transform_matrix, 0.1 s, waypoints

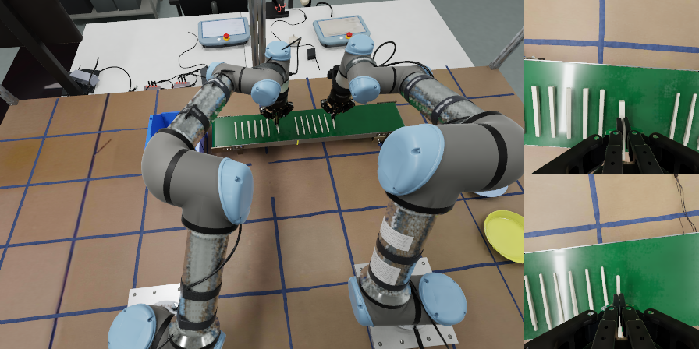R 676 -280 116, 1 0 -100, -9 -100 0, 4. L 677 -51 116, 0 0 -100, 9 -100 0, 6. Camera 9 54 946, 46 -3 -89, -10 -100 -2
right matrix: 0.996 -0.092 0.010 0.676 -0.092 -0.996 0.001 -0.280 0.010 -0.002 -1.000 0.116; gripper: 0.004
left matrix: 0.996 0.092 -0.002 0.677 0.092 -0.996 -0.003 -0.051 -0.002 0.002 -1.000 0.116; gripper: 0.006

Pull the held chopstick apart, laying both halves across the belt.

right matrix: 1.000 -0.008 0.001 0.683 -0.008 -1.000 0.002 -0.283 0.001 -0.002 -1.000 0.106; gripper: 0.000
left matrix: 1.000 0.009 -0.003 0.684 0.009 -1.000 0.006 -0.048 -0.003 -0.007 -1.000 0.106; gripper: 0.000
